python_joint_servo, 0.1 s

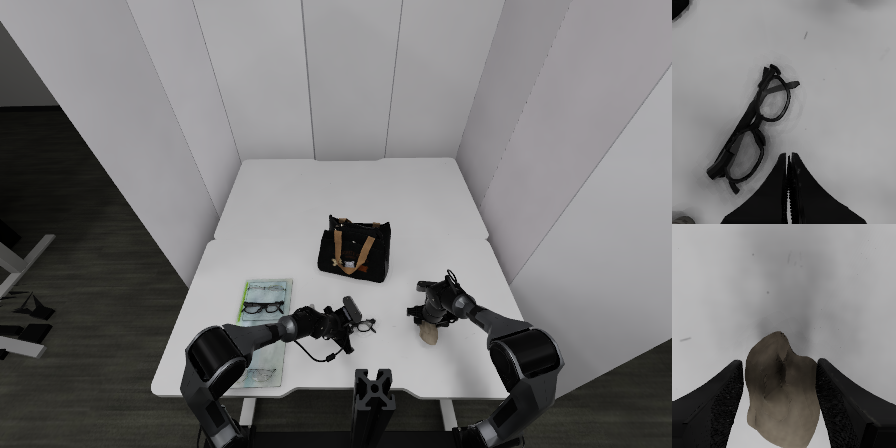R joints 13 97 -55 -9 46 29, 305 -236 74, 12 -4 -99, -14 -99 3, 51. L joints -46 97 -53 -12 19 29, 267 11 87, 27 -43 -86, -89 -46 -5, 0. Camera -126 27 973, 69 2 -72, 1 -100 -2
right.servo_j([0.234, 1.695, -0.960, -0.149, 0.810, 0.513])
right.gripper.move(0.051)
left.servo_j([-0.804, 1.699, -0.929, -0.211, 0.324, 0.499])
left.gripper.move(0.000)

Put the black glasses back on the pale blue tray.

right.servo_j([0.232, 1.689, -0.976, -0.144, 0.810, 0.508])
right.gripper.move(0.041)
left.servo_j([-0.803, 1.778, -1.119, -0.114, 0.543, 0.562])
